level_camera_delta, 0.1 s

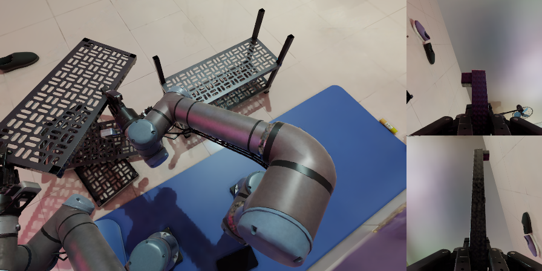R -344 611 427, -65 -9 75, -31 94 -14, 22. L -527 525 172, -31 7 95, 24 -96 15, 22. Camera 1003, 0 92 40, 100 0 0

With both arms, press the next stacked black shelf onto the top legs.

R518484511501504499479 L506489517501504499478
